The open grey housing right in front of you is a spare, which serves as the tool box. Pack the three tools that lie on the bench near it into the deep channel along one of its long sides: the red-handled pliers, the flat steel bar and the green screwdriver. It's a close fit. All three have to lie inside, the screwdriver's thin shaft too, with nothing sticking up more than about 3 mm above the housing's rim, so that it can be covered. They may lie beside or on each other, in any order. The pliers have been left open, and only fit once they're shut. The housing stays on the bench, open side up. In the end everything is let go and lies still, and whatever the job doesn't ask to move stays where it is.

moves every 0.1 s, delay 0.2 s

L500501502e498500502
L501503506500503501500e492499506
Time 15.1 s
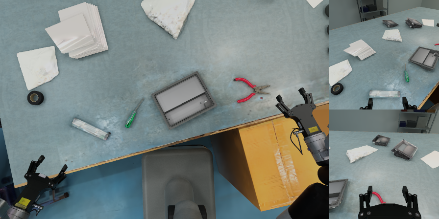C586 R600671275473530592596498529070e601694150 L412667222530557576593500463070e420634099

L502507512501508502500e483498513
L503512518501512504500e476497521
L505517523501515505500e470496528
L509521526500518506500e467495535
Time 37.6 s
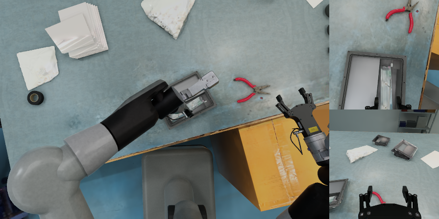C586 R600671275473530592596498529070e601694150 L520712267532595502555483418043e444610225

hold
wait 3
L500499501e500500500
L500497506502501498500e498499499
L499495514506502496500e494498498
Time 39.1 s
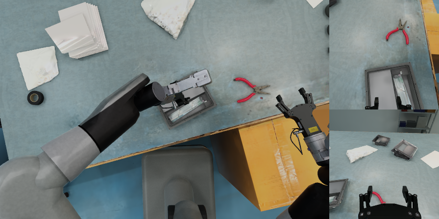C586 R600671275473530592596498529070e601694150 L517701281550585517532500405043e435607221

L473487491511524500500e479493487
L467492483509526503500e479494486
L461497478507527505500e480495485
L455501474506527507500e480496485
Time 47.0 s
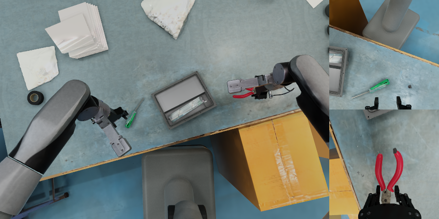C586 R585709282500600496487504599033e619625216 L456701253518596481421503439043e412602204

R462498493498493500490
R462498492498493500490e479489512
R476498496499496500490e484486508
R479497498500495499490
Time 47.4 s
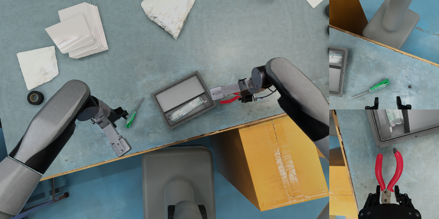C586 R570709278501600493477507597033e613622220 L456701253518596481421503439043e412602204

R471497496499494499490
R462498493498493500490
R476498497500496500490e481488506
R476499496500496500490e480486506
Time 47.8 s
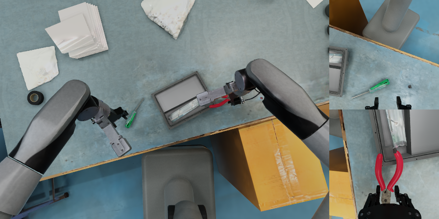C586 R560710276503600491470510595033e606619223 L456701253518596481421503439043e412602204

R472497496499493499490
R462498493498492500490
R462499493498493500490
R461499492498493500490e467494506
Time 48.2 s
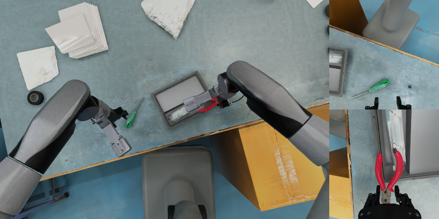C586 R549710273505599489463512592033e597617226 L456701253518596481421503439043e412602204

R463499493498493500490e467492505
R478498499500495499490
R482498499500497500490
R482498498500497500490
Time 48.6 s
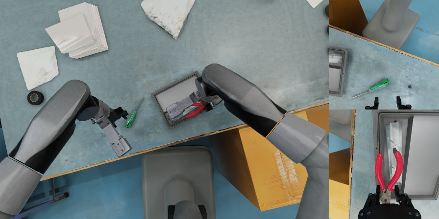C586 R535711269506599485455516588033e585616229 L456701253518596481421503439043e412602204

R481499496499496500490e481493500
R483498497499497501490e482492499
R489497501
R491497501501499500490
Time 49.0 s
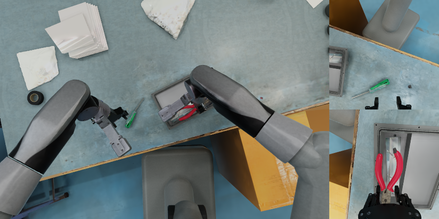C586 R529711267507598484451518586033e579616229 L456701253518596481421503439043e412602204

R492498501
R492498500500498500490
R492498499
R491498499e490496499
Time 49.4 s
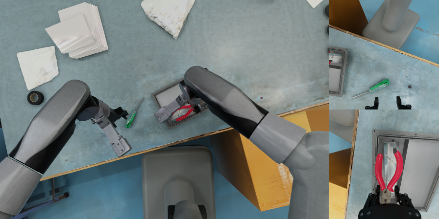C586 R526711267508598484450517585033e575615229 L456701253518596481421503439043e412602204

R493498500e491495499
R497497503
R499497503
R498498502
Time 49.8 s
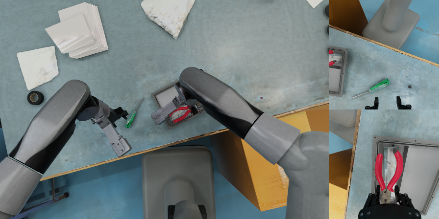C586 R523711266508598484449518584033e572614229 L456701253518596481421503439043e412602204

R498498502
R498498502
R499498502
R499498501
hold
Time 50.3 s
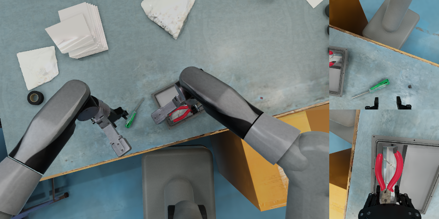C586 R523711266508598484449518584033e572614229 L456701253518596481421503439043e412602204

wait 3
R500506501
R501513502501502499490
R501511501
R503511499
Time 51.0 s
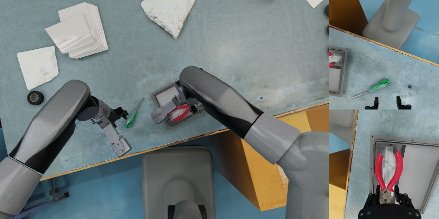C586 R523712267507599485449517584033e572614229 L456701253518596481421503439043e412602204

R503511499
R503512497
R503509498
R503508498
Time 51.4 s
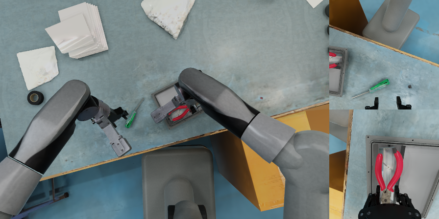C586 R523715267508599485450517585033e571616229 L456701253518596481421503439043e412602204

R503508497
R503508497
R504508497
R504506498
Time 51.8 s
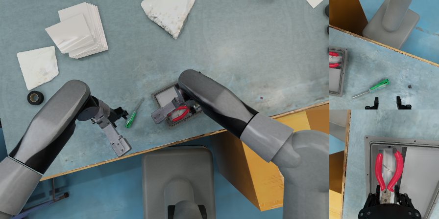C586 R523718267508599485450517585033e571618229 L456701253518596481421503439043e412602204

R504504499
R503503499
R503502499
R503502500
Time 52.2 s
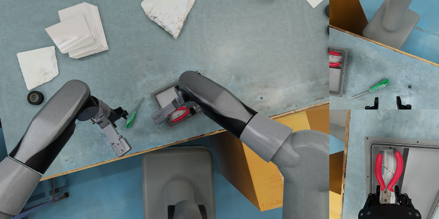C586 R523719266508599485450517585033e571618229 L456701253518596481421503439043e412602204

R503502500
R502501500
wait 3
R500500500501501500514
hold
hold
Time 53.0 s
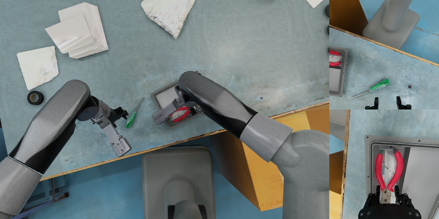C586 R524720266508599485450517585033e572618229 L456701253518596481421503439043e412602204

R500500500500500500496
hold
hold
hold
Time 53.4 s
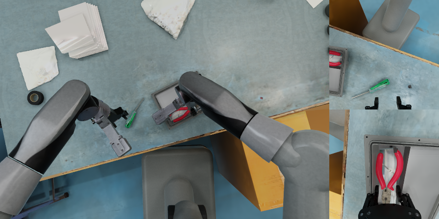C586 R524720266508599486451517585039e572618229 L456701253518596481421503439043e412602204

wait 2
R499490501
R498481503
R501467507500501502533
R505458509500502504533
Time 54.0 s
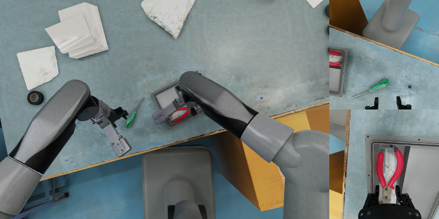C586 R524718266509599485451517585037e573617229 L456701253518596481421503439043e412602204

R518468512500506509523
R528482511500509513506
R528493508499508510500
R527494506499507510500
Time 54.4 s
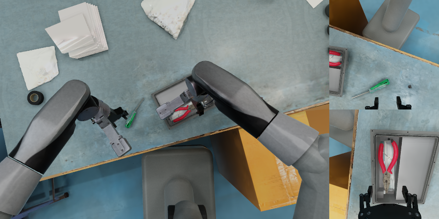C586 R528705270499599485454513588069e580611228 L456701253518596481421503439043e412602204

R529496506499508513500
R528496507499508510500
R528497507499508510500e531500489
R529497506499508513500e534503487
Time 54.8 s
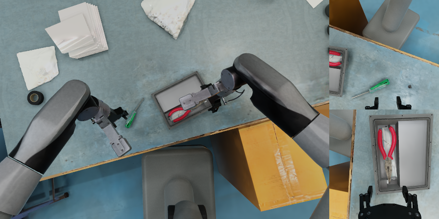C586 R540703273483597485463508592069e598610225 L456701253518596481421503439043e412602204

R530498507499508509500
R528498506499508510500
R530498507499509512500
R529498508499508510500
